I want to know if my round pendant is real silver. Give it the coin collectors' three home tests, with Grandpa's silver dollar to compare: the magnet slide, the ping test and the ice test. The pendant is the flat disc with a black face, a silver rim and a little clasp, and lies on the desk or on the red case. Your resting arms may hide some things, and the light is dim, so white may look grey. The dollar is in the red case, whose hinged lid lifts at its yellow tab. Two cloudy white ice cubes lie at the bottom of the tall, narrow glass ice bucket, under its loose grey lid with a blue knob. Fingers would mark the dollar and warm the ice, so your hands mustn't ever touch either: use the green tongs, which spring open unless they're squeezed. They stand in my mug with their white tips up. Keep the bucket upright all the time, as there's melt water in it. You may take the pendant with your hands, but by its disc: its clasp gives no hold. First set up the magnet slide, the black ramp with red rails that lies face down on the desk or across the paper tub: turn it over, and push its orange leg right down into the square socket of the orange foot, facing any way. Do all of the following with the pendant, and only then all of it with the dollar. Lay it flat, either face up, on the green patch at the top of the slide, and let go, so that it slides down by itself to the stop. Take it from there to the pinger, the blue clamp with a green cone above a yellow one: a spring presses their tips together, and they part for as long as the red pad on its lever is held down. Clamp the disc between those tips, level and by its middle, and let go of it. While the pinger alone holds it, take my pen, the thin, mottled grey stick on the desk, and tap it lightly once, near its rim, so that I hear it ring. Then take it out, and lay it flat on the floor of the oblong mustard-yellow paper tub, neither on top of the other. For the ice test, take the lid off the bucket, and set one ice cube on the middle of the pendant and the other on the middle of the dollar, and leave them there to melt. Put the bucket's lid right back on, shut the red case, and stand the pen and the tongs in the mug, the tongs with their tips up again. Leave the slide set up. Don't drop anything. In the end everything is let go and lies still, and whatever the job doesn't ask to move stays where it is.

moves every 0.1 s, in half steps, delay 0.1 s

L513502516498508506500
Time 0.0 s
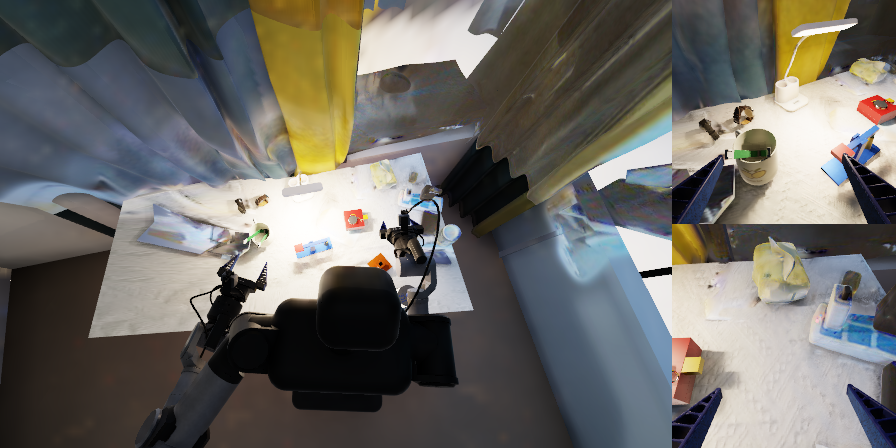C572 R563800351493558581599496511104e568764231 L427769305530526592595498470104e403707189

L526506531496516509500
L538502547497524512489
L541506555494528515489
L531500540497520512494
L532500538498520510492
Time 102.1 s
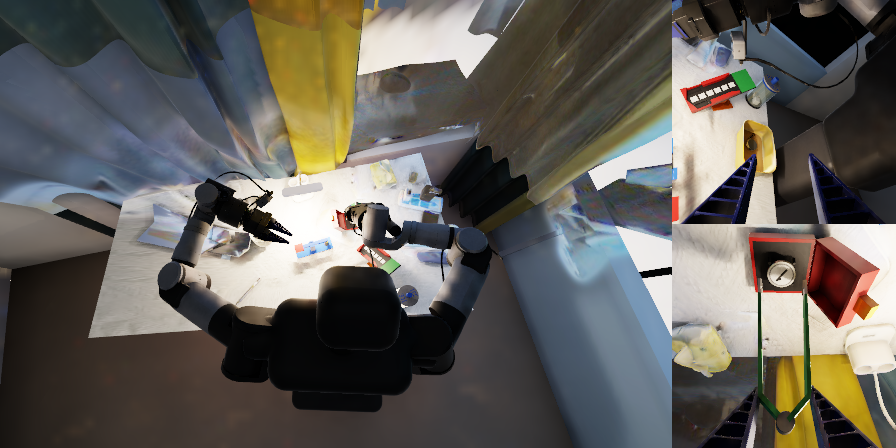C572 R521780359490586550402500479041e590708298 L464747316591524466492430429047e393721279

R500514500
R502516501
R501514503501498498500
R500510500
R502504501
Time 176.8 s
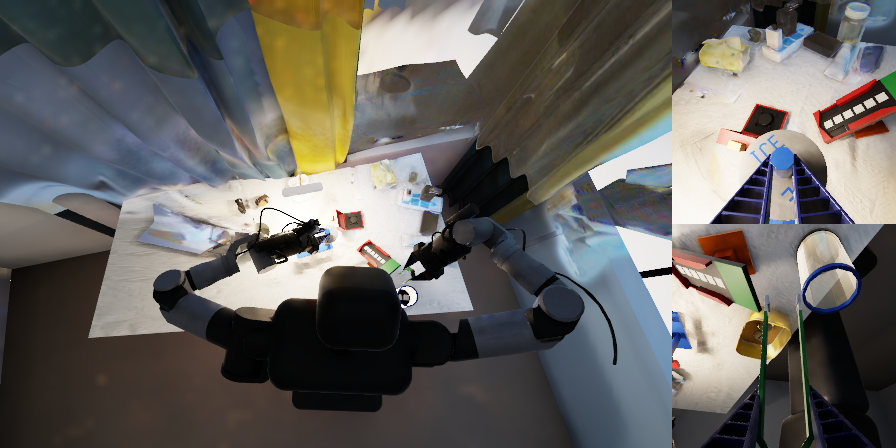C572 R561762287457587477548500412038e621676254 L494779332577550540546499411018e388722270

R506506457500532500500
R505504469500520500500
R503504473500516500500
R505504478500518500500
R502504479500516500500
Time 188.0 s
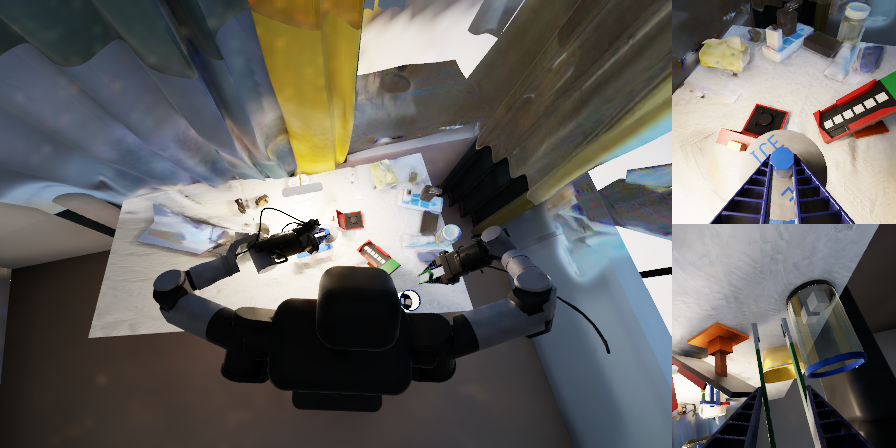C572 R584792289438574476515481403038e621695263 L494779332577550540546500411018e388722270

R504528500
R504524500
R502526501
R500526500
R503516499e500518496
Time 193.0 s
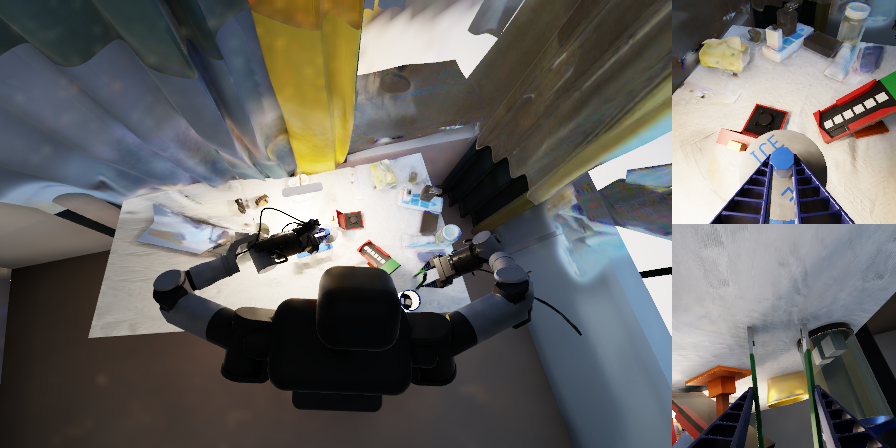C572 R584808289437574475515480403054e618710268 L494779332577550540546500411018e388722270

hold
hold
hold
R500500500500500500508
R500500500500500500508
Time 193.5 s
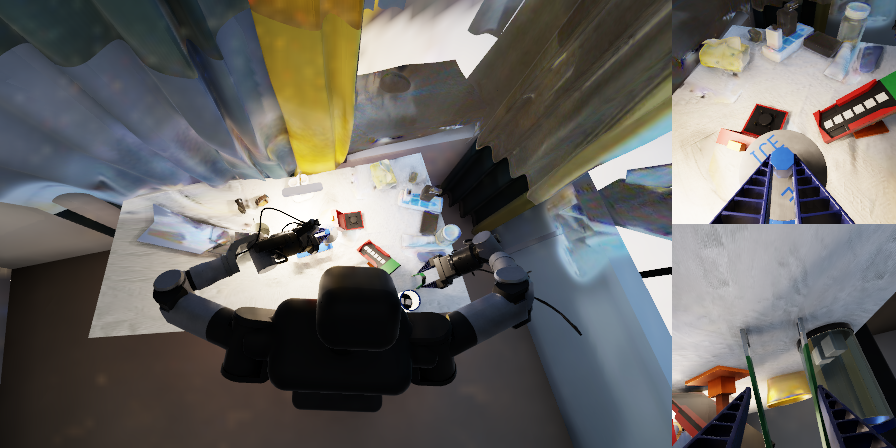C572 R584808289437574475515480403058e618709268 L494779332577550540546500411018e388722270

R507488503500500500508
R515476505
R513468506506502496500
R507464503510504491500
R497460497514502489500
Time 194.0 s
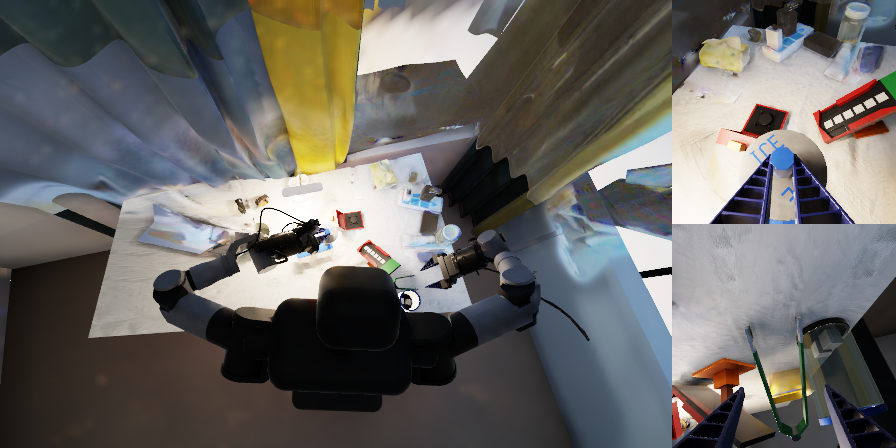C572 R587803290439576478513482402067e620704265 L494779332577550540546500411018e388722270

R491462496516502489500
R487462494517502490500
R490462493518504488500
R489466495516502489495
R489470495512502492495
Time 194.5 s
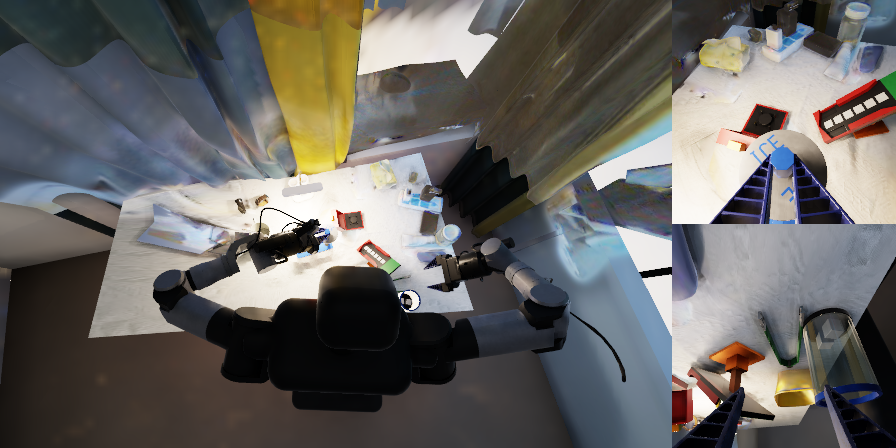C572 R586794290448585492508496400066e624687253 L494779332577550540546500411018e388722270

R492482499508500497500
R496494498
hold
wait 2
R496514498501498492500
R492528499502498486500
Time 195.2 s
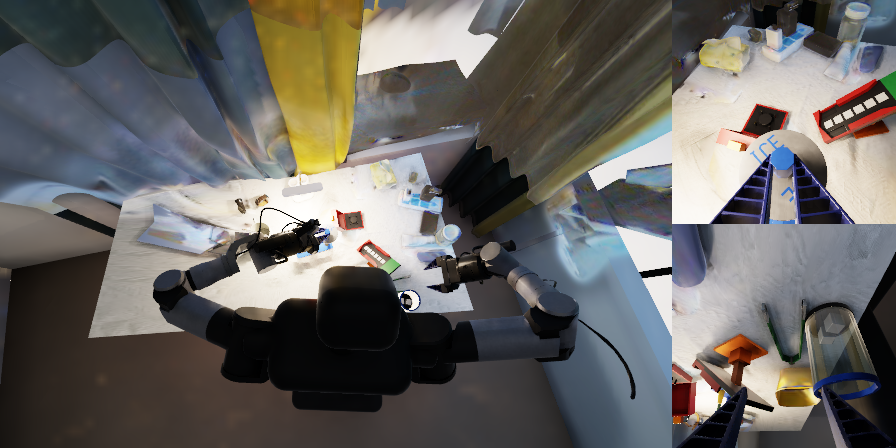C572 R585791289452588496508500400063e624683249 L494779332577550540546500411018e388722270

R483538495502496481500
R479546493501494477500
R475546493501494477506
R476542494502494481506
R483528495501494487500
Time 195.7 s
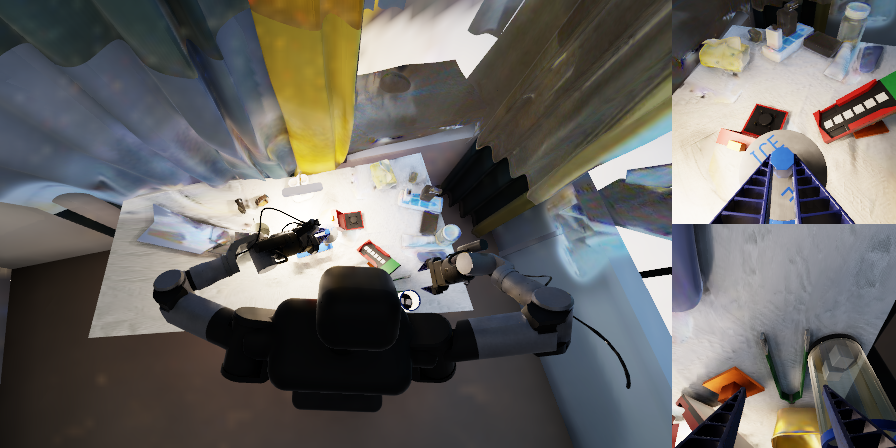C572 R583802289471596497511500401066e624685253 L494779332577550540546500411018e388722270

R487524494500496489500
R489524495500498489500
R487520494500498491500
R491516496500498491500
R493512495501498494500
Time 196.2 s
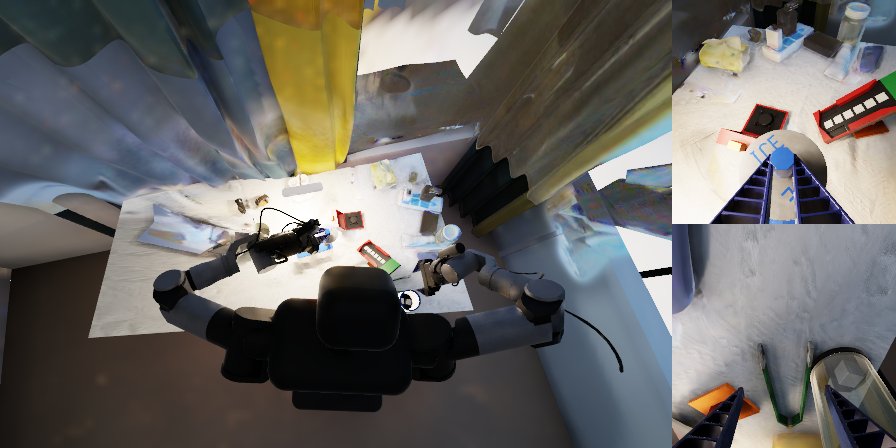C572 R580808289482598498513500401068e623688257 L494779332577550540546500411018e388722270

R494512493500498496500
R495514496498498495500
R493514495498498495500
R495514496501498494500
R498508495
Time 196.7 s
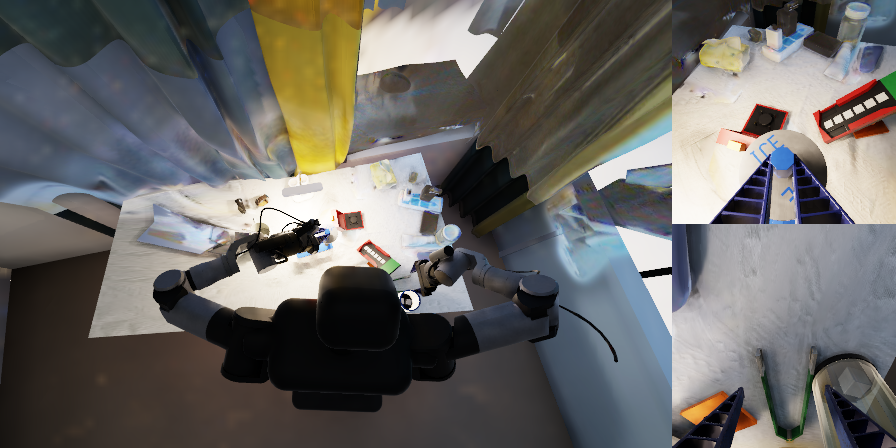C572 R579811289487599498515500401068e622691260 L494779332577550540546500411018e388722270

R499504493
R501502494
R501502494
R500502496
R502502496
R502502496
R502502496
R502502496
R502502496
R502502496
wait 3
R503510499498500506506
R504518500497502512506
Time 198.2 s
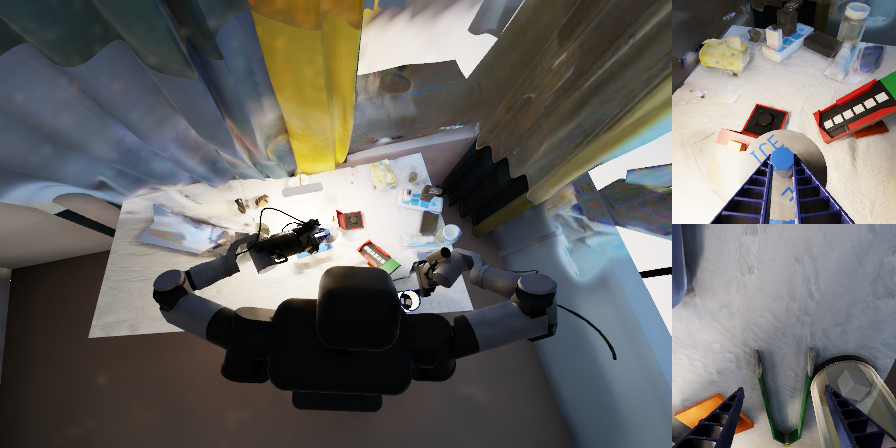C572 R578812288487599498516500401069e622692261 L494779332577550540546500411018e388722270

R508524501499502513505
R508526501498502514500
R504530500499502508500
R503530503
R494524499499500502500
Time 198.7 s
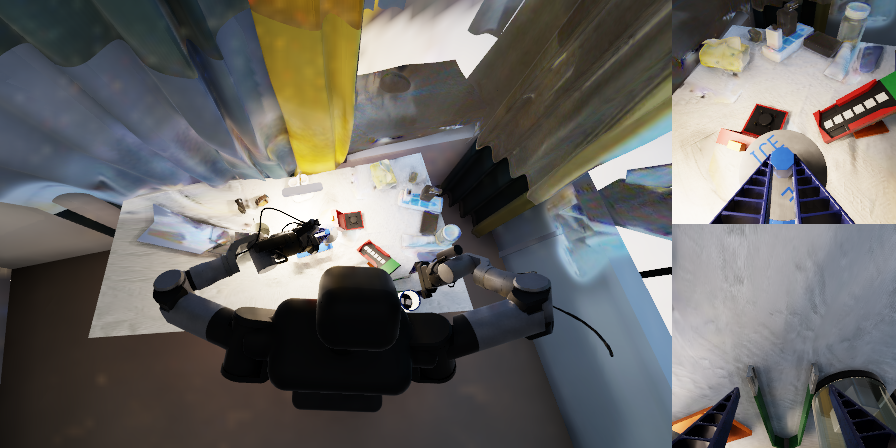C572 R579819288477597496516500401075e622696262 L494779332577550540546500411018e388722270

R497520501e501522498
R499516502e502518496
R497512503
R498506504502500501460
R499502502502500501460
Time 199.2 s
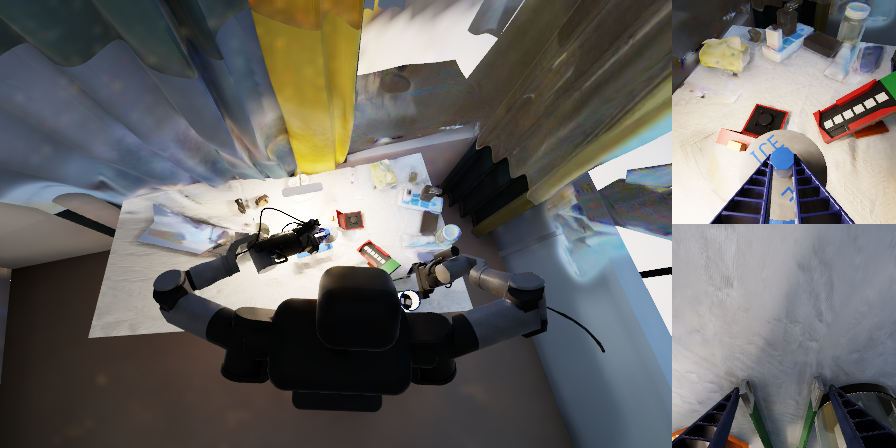C572 R578823288476597496516499401068e622700262 L494779332577550540546500411018e388722270

R502500501500502500460
R501500503500502500460
R501500503500500500470
R502500501500500500487
R500500500500500500488
